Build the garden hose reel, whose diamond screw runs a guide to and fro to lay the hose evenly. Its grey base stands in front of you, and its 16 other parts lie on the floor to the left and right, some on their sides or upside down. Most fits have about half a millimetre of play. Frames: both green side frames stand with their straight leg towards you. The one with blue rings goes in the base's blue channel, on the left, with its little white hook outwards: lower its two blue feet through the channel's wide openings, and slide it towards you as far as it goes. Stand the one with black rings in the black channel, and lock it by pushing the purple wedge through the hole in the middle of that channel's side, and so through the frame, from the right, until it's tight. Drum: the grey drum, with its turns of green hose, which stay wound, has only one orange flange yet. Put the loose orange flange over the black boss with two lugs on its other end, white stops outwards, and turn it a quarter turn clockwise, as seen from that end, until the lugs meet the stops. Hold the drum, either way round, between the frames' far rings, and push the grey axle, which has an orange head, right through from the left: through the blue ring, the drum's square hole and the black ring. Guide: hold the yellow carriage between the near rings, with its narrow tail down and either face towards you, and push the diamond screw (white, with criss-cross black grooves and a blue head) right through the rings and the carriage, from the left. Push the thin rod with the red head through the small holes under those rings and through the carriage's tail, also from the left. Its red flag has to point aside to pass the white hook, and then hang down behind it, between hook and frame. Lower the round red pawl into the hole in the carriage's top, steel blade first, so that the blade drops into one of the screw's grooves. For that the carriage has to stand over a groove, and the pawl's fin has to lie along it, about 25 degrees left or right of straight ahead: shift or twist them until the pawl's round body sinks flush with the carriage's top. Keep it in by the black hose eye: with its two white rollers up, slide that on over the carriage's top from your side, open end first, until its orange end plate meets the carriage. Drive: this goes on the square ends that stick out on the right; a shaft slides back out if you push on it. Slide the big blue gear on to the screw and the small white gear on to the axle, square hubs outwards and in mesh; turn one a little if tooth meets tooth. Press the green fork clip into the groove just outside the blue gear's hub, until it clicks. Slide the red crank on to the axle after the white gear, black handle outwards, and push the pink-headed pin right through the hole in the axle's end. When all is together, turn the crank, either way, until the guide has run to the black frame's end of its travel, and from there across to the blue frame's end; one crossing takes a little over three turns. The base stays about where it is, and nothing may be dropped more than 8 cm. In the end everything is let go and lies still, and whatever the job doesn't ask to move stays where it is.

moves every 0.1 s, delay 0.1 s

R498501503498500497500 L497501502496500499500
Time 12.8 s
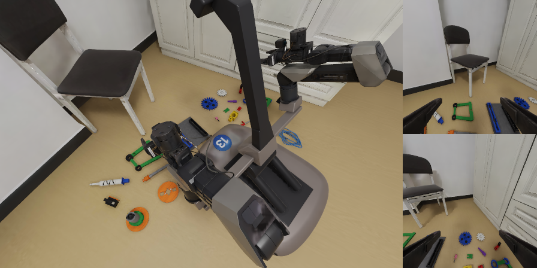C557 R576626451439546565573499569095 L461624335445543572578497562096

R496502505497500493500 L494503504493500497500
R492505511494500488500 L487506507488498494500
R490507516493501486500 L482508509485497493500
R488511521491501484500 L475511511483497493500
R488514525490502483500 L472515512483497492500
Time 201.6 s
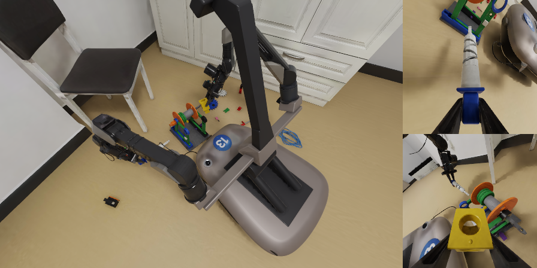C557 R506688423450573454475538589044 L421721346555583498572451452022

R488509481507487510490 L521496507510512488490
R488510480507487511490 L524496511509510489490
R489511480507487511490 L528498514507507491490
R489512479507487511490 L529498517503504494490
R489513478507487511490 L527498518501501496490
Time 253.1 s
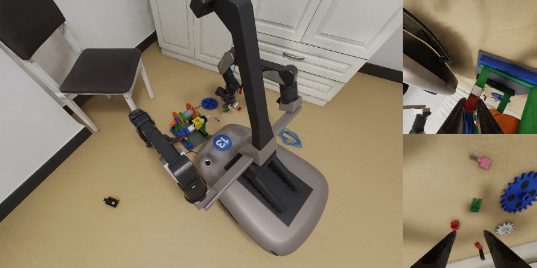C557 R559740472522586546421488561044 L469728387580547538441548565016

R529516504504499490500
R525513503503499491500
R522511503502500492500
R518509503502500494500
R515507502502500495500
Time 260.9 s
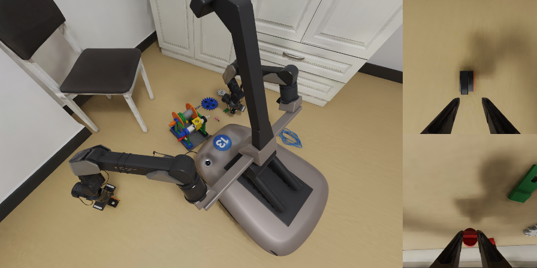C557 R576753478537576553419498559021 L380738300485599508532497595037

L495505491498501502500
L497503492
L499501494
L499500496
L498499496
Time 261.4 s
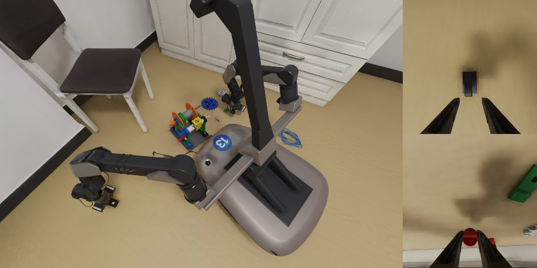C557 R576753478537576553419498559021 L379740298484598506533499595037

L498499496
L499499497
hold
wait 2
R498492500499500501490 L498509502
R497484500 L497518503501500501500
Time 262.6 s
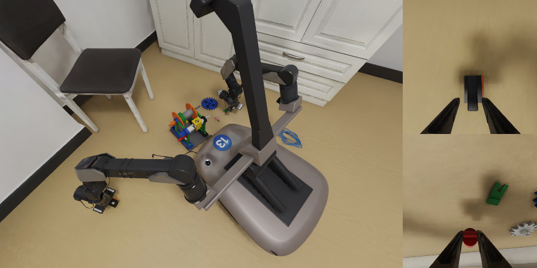C557 R564747475526585545418494557021 L376748297482598507533500594037

R463491491492498509490 L502510503
R463489490492498509490 L502508503
R462488489492497509490 L502507503
R464488490492497508490 L502506503
R464486488492498508490 L502504503
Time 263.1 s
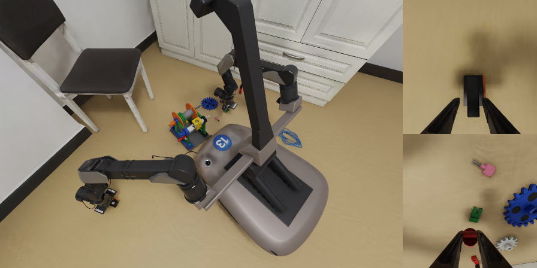C557 R550744469514593533417492555021 L375751297482598507533500594037

R464484487491498509490 L502503503
R466484486492498509490 L501502503
R467482486492498508490 L501502503500500500463
R467481484491497508490 L502502503500500500463
R468481485492498508490 L502502503500500500477
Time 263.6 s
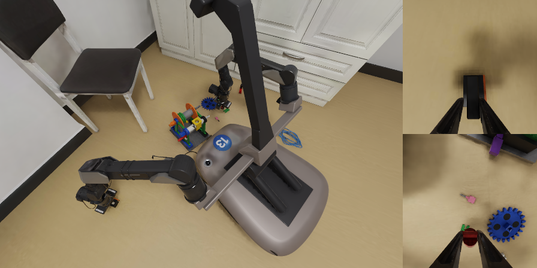C557 R536737461501598518417491554021 L375751297482598506533500595016

R470479484492498507490 L500501502501500500486
R471478482491498507490 L500500502501500500486
R472478483491498507490 L501501502500500500486
R473476483491498507490
R474475481491498507490
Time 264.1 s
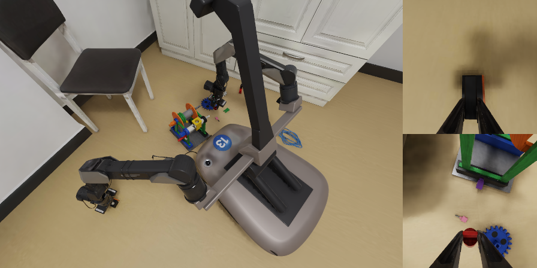C557 R523727451489599501416490554021 L375751298481598506532500595016

R475475482491498506490
R476474481491497506490 L501498499
R477472481491497506490 L501496498
R479473481491498506490 L501495497
R477468477489498507490 L500483497
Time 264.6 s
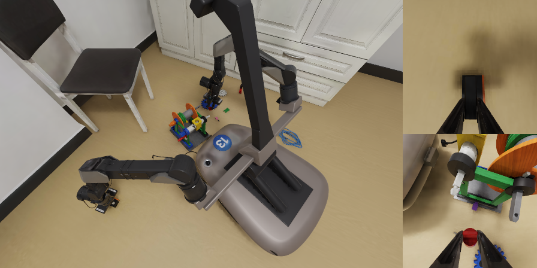C557 R514716442481597485415492552021 L376751298482598507532500595016

R476463472487497507490 L499472497
R477464471487497507490 L493475499
R478467474488497507490 L488482498
R483474478489497505490 L492492496
R484478476488497505490 L495495496
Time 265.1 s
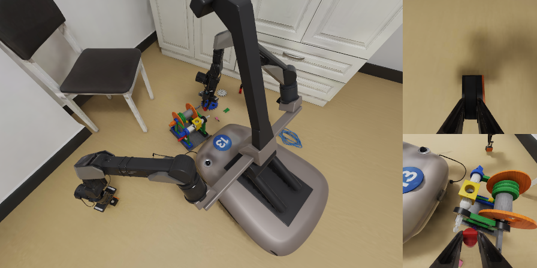C557 R505702429474589464414495550021 L377745299483598507533499595016

R483479473487497505490 L497496495
R488485479490497504490 L497497495
R487486477489497504490 L497497496
R486486473486497504490 L498498498
R490490479490497503490
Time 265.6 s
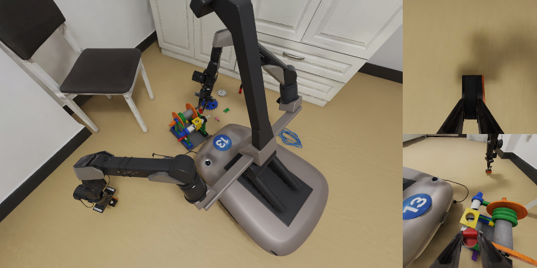C557 R498693417469577444412498547021 L376745298482598507532500595016

R493496480491497502490
R493497478489497502490
R493499482491497502490
R498508491496498500490
R501514499
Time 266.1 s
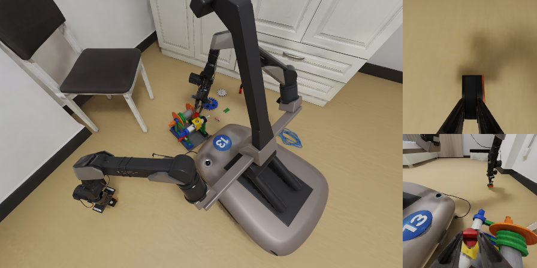C557 R494692410469568434410501544021 L376744298482598507532500595016

R502515501
R502514502
R501510501
R501510502500501500490
R501510503
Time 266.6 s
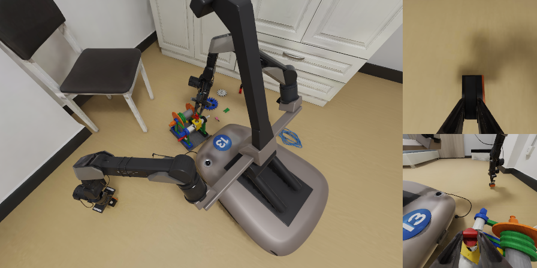C557 R494695409469568433410501543021 L376744298482598507532500595016

R501511503
R502511503
R502509502
R501505502
R500503502
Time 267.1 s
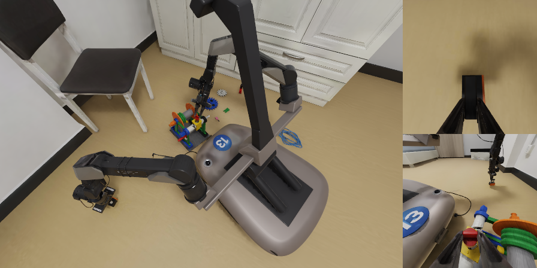C557 R495698409469568433410502543021 L376744298482598507532500595016

R500502502
R500502501
R501503501
R501502501
hold
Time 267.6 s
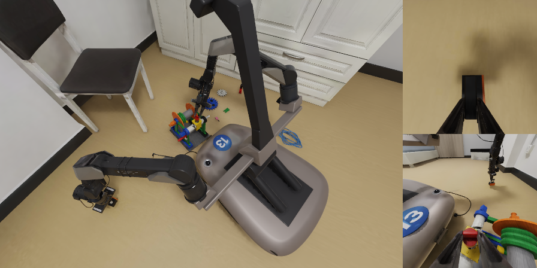C557 R495699410469568433410502543021 L376744298482598507532500595016

hold
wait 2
R499502500499500501490
R499504500499500502490
R499506501
R500506500500499501490
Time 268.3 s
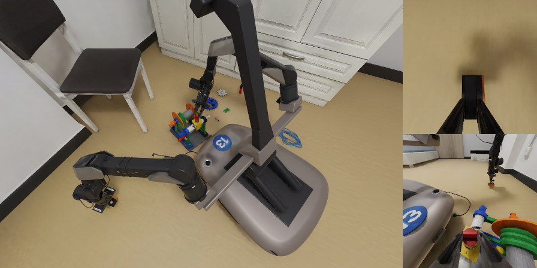C557 R494700410468567433410500543021 L376744298482598507532500595016

R500505500
R500504500
R500504500
R500504500
R501505500
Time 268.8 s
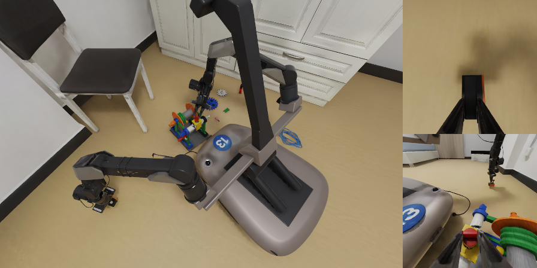C557 R494701410468566432409499542021 L376744298482598507532500595016

R501507500
R501507500
R500507500
R500507500
R500507500
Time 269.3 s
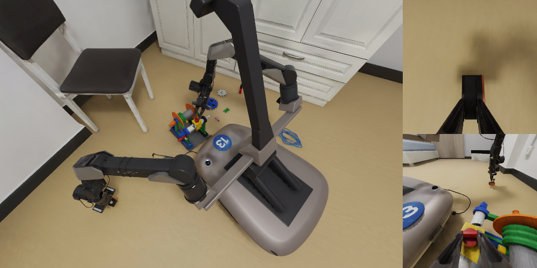C557 R494704410468566432409500542021 L376744298482598507532500595016

R501508500
R501508500
R501507500
R500506500
R500504501
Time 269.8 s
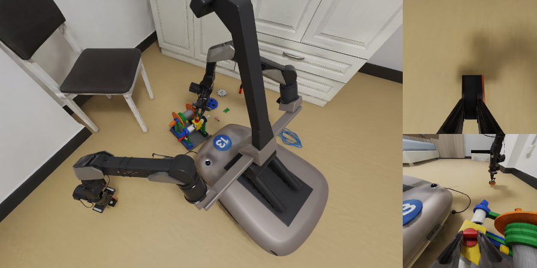C557 R494707410468566432409500542021 L376744298482598507532500595016

R500503501
hold
hold
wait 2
R501501500500500500514 L500491501
R501501500500500500514 L501482502500501500490
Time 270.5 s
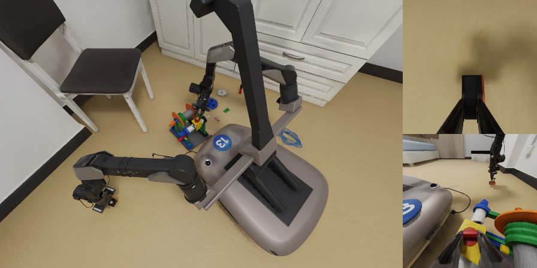C557 R494707410468566432409499542022 L377744298482598506532500595016

R501501500500500500512 L503479516500505499490
L504481530500509499490
L504485535500509499490
R502495503 L509488539500509499490
R504489507 L512487537500510498490
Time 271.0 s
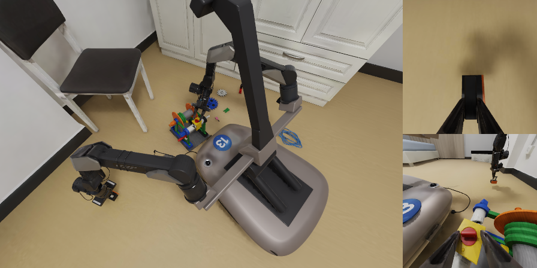C557 R494708410467566432409499542034 L380736307486599507542500591016

R506486509 L513487537500510498490
R505478515501501500500 L512485537500510499490
R505473519 L515485537500511499490
R504470521 L515485536500511499490
R500477525506499503500 L516485536500511499490
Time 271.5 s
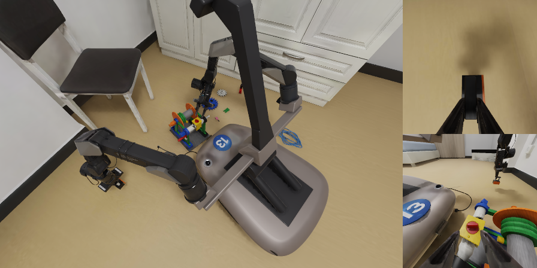C557 R498700416469567433409500542034 L387731323491599508556499583016

R498484526510498505500 L517485536500511499490
R498487525511498505500 L518487535500510498490
R498490525511498504510 L519488535500511498490
R496493525511498504510 L521489535500511498490
R495495524511498504506 L522490534500511498490
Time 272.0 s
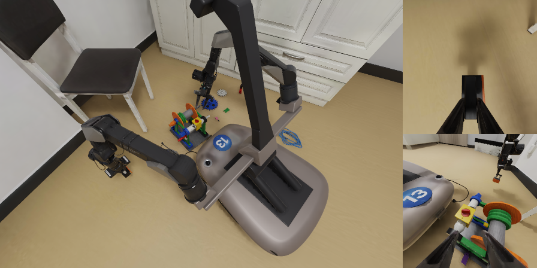C557 R498697427468576444408487536042 L395725338495599509570497572016

R496499523511497504500 L523490534500511499490
R497502523511497504500 L523491533500511499490
R497504523511497503500 L524492533500511498490
R498509524511497503500 L524491533501511498490
R497513524511497503500 L526491532501511498490
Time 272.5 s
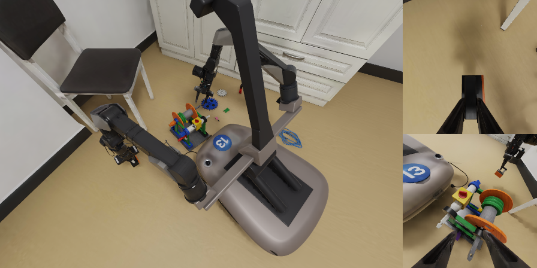C557 R497699438467584458407476527043 L406722352499600509581496558016

R499515523511497502500 L526491530500511499490
R502520522511496500500 L528490529500512499490
R502523523511496500500 L529489529501512499490
R502524523510497500500 L529489528501511498490
R504525523510497500500 L529488527500512499490
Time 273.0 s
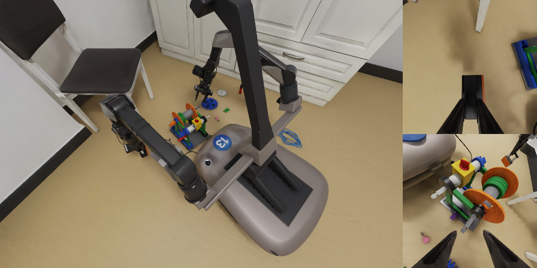C557 R497708450467591473406470514043 L418717365502600509590494543016

R505525523511496499500 L530488526500512499490
R506525523511496499500 L531487526501512499490
R507525523510496498500 L531486524501512499490
R508525524510496498500 L532485523501512499490
R508525523510497498500 L532486522501512499490
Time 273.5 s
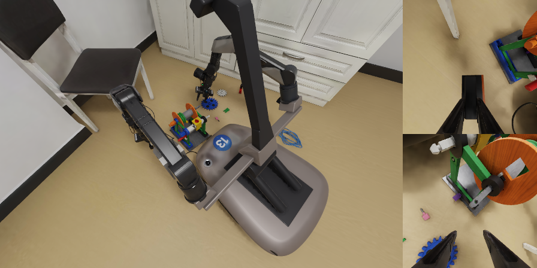C557 R500720462470595489405470501043 L431712376505600508597493524016

R510524523510497497500 L532485520502512499490
R511524523510496497500 L533484519502512499490
R511523523510496497500 L533483518501512499490
R513523523510496496500 L533482518501513499490
R515523522510496496500 L534481516502513500490
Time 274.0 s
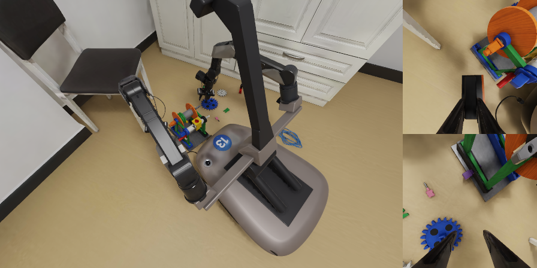C557 R504730474475597506404476488043 L446705384508599508600492504016

R514522522509496496500 L534482514502513500490
R516522521509497495500 L535481513502513499490
R517521522510497495500 L534480512502513500490
R517521520509496495500 L534480511502513500490
R518520519508496494500 L536481510503514500490
